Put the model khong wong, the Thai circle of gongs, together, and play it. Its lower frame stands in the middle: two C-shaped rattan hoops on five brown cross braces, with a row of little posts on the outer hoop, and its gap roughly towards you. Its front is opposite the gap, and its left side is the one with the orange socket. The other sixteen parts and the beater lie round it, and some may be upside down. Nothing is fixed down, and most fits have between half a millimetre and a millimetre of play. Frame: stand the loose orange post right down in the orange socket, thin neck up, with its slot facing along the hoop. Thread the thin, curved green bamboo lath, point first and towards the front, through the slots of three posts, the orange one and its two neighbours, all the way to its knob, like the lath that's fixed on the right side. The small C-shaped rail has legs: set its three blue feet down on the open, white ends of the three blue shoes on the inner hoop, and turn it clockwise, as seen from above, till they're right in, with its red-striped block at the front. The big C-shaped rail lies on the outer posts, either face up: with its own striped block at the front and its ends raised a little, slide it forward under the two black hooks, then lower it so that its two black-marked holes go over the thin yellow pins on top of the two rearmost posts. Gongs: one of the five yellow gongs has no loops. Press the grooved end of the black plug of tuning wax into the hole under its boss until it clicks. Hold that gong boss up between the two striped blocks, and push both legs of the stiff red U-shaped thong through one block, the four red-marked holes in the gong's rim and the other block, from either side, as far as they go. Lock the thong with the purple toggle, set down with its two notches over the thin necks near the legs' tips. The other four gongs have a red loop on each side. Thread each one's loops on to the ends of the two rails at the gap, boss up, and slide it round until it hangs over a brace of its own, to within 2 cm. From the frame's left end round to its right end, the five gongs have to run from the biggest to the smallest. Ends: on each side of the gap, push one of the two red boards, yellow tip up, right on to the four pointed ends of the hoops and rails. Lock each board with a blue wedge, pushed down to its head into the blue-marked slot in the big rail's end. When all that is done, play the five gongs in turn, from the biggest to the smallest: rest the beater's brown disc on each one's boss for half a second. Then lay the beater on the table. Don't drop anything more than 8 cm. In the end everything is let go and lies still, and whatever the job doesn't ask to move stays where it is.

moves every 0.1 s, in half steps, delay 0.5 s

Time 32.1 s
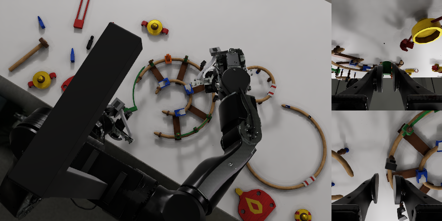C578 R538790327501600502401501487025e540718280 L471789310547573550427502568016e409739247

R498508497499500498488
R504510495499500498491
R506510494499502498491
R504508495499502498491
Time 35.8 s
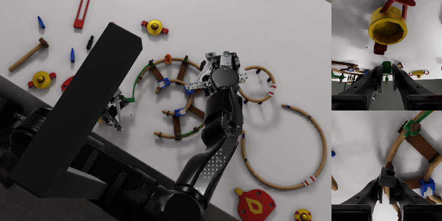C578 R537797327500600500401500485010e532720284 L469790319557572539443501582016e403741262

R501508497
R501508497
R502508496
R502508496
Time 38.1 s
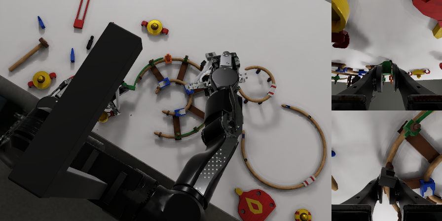C578 R537797327500600500401500485010e532720284 L469790332561573531453501588018e403742276

R501508497 L505500497
R502508496 L506500494
R502508496 L506500494
R502508496 L506500494
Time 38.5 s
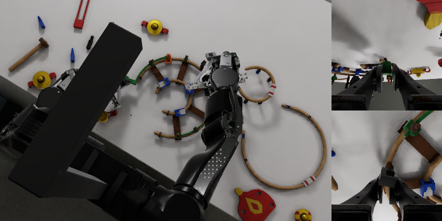C578 R537797327500600500401500485010e532720284 L470790336562572530455500590018e404743281

R501508497 L504500495
R501508497 L504498495
R501508497 L502500496
R502508496 L502500496
R502508496
R502508496
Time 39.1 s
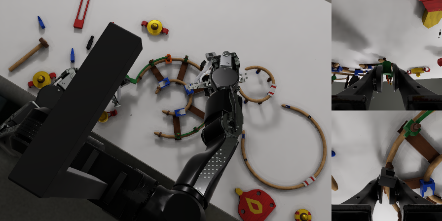C578 R537797327500600500401500485010e532720284 L470790336562572530456500590018e403742283

R501508497
R501508497
R501508497 L505500509
R502508496 L507500517501504502500
R502508496 L512498528501506502500
R502508496 L513498534501506502500
R501508497 L516496539503506501500e509492551
R500508496 L520496542504506500500e506488554
R498508497 L521494541503508498500
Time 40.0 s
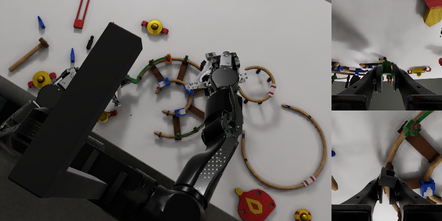C578 R537797327500600500401500485010e532720284 L471790337563572529458500591018e404742285

R495508496 L524492541503506498500
R494508497 L523490535502504496500
R494508497 L522488529504504495500e508488537
R493508495 L521488525504504495500e503484537
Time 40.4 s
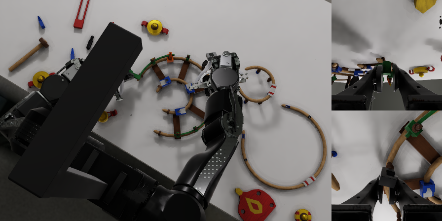C578 R538797327502600500401502486010e532720284 L474791342563573524464500593018e406741291

R491508496 L519488524504504495500
R488508495 L521486525504504495500
R488508495 L520488523503504494500
R488508495 L523486524503506494500e509484534
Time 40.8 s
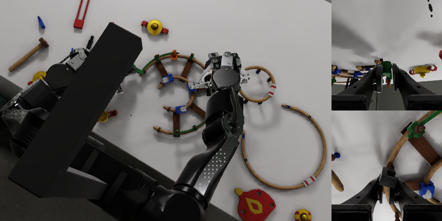C578 R539797327503600500401503488010e532720284 L475792346564575519470501595018e408740298

R488508495 L525486523503506494500e506482538
R488508495 L523484524506506494500
R485508495 L525484523505504493500
R484508496500496504491 L526486522503504494500
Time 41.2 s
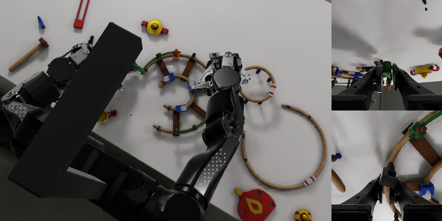C578 R540797327503600500401503489010e532720284 L476792347564575515476501597018e408738304

R484508496 L528486523503504494500e513484534
R484508496500496504491 L528486523505504493500e512480537
R482508497499494505490 L525484523506506494500
R481508495499494505490 L524484521503504494500
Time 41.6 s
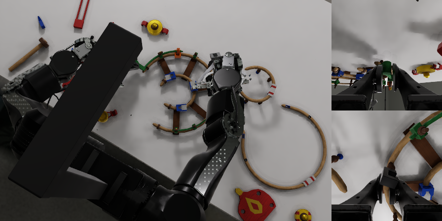C578 R540797327504600500401504489010e532720284 L478792349565575511482501598018e409735309

R478508499499494505490 L526484522503502494500
R479508496499496505490 L525484520505500493500e511490519
R477508497500494504490 L523484516505498493500e507490517
R477508497499494505490 L521484516505496493500
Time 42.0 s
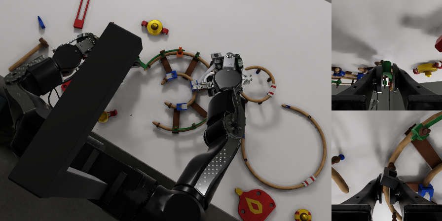C578 R541797327504600501401504489011e533720283 L479792351565575507488501599018e411733313

R477508497499494505490 L520484514505496493500
R476508498499494505490 L520484514504496491500
R476508498499494505490 L519484512504496491500
R476508498499494505490 L519484512505496493500
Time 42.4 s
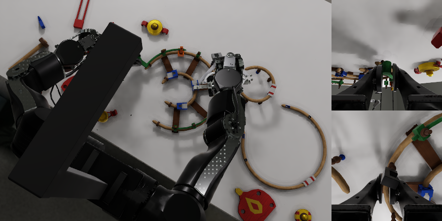C578 R541797327504600501401504490011e533720283 L480792352565576505491501600018e412732316

R476508498499494505490 L519486512503496494500
R476506498499494505490 L519486512503496494500
R476506498500494504490 L519486512502496492500
R477508497500496504490 L519486512502496492500
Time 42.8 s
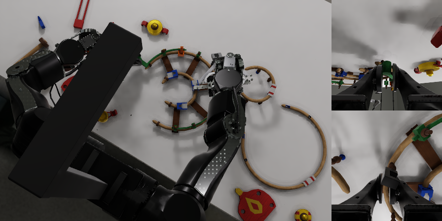C578 R541797327504600501401504489011e533720283 L480792352565576505491501600018e412731316

R477508497499496505490 L519486512505496493500
R477508497499494505490 L519486512503496494500
R476506498499494505490 L517488509503496494500
R476508498499494505490 L514488508501496495500
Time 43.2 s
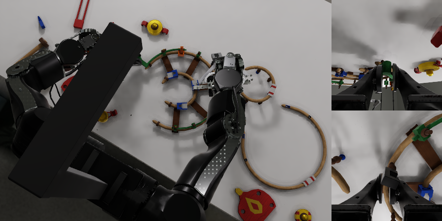C578 R541797327504600501401504489011e533720283 L480792352565576505491501600018e412731316

R476508498499494505490 L514488508501498495500
R474506499499494505490 L513488506501498495500
R474506499499494505490 L513488506501498495500
R474508499499494505490 L513488506501498495500
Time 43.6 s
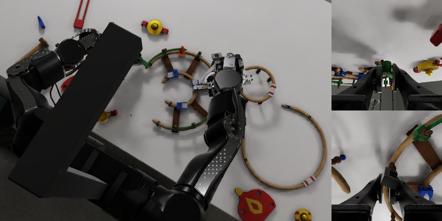C578 R541797327504600501401505490011e533720283 L480792352566575506490500600018e412731316

R476508498499494505490 L513490506501498495500
R474506499500492507490 L509492504
R473506497500492507490 L508494502
R473508497499494505490 L504496500
R473508497499494505490 L503498498
